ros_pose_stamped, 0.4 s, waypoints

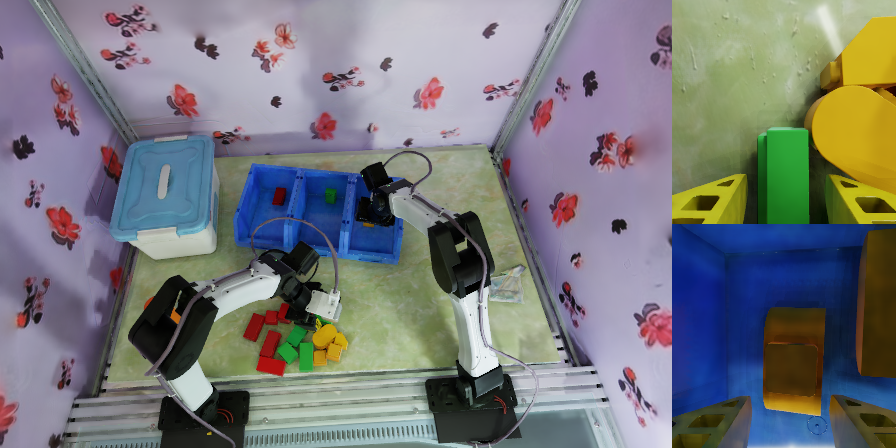R 481 -123 35, 35 13 -93, -15 -97 -20, 39. L 197 34 31, -18 -43 -88, -93 37 1, 38. Camera -105 -3 953, 53 -2 -85, -6 -100 -2
right_pose: {position: {x: 0.4812, y: -0.1227, z: 0.0348}, orientation: {x: -0.977, y: 0.093, z: -0.171, w: 0.085}}
right_gripper: {position: 0.0387}
left_pose: {position: {x: 0.1970, y: 0.0343, z: 0.0314}, orientation: {x: 0.544, y: -0.803, z: 0.133, w: 0.202}}
left_gripper: {position: 0.0383}

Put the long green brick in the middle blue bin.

right_pose: {position: {x: 0.4608, y: -0.1216, z: 0.0624}, orientation: {x: -0.981, y: 0.085, z: -0.154, w: 0.083}}
right_gripper: {position: 0.0374}
left_pose: {position: {x: 0.1989, y: 0.0371, z: 0.0327}, orientation: {x: 0.549, y: -0.801, z: 0.132, w: 0.198}}
left_gripper: {position: 0.0000}
